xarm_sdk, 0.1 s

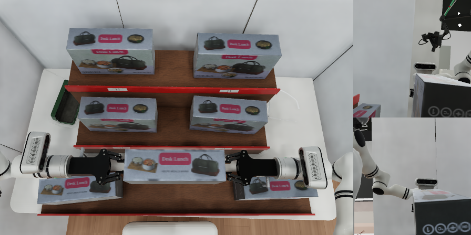R 263 -130 308, 1 100 -1, 100 -1 0, 23. L 264 128 310, 0 -100 -1, -100 0 7, 23. Camera 161 13 955, 35 -3 -94, 0 -100 3
right.set_servo_cartesian([263.0, -130.3, 307.7, -147.0, -89.6, 56.6])
right.set_gripper_position(327)
left.set_servo_cartesian([264.5, 128.4, 309.7, 95.1, -86.1, -5.2])
left.set_gripper_position(336)

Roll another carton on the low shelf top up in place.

right.set_servo_cartesian([262.3, -126.2, 311.5, 39.3, -89.5, 231.3])
right.set_gripper_position(336)
left.set_servo_cartesian([262.6, 123.3, 314.2, 79.8, -86.7, 9.0])
